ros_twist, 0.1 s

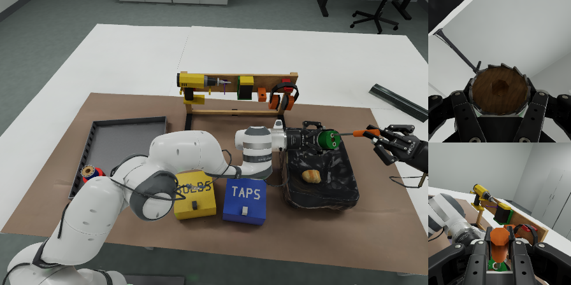R 459 -404 359, 57 82 -3, 79 -54 31, 21. L 530 -366 220, 1 -99 12, 80 8 59, 66. Camera 17 7 866, 58 7 -81, 10 -100 -1

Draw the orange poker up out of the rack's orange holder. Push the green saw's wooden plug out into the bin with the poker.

right_twist: {linear: {x: 0.003, y: -0.006, z: -0.004}, angular: {x: 0.00, y: 0.00, z: 0.00}}
right_gripper: {position: 0.000}
left_twist: {linear: {x: 0.000, y: 0.000, z: 0.000}, angular: {x: 0.00, y: 0.00, z: 0.00}}
left_gripper: {position: 0.025}
